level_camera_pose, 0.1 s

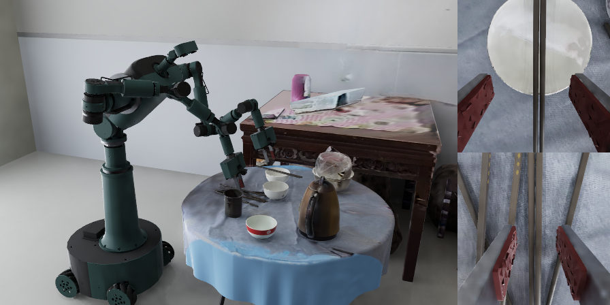R 54 825 1805, 30 94 -15, -45 0 -89, 27. L 206 756 1993, 32 92 -22, -57 0 -82, 51. Camera 880, 0 34 94, 100 0 0
R513706701530594485455500411027 L552689748532592478443500418051

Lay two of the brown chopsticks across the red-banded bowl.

R513709701530594485455500411027
